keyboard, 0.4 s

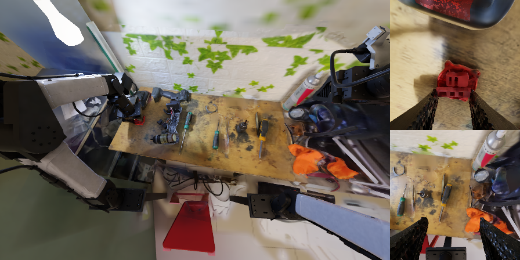R 352 265 227, 2 90 44, 100 1 -7, 71. L -313 537 332, -1 100 2, 98 1 18, 43. Camera 561, -3 89 45, 100 3 0

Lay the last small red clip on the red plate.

R> x1 L> z24
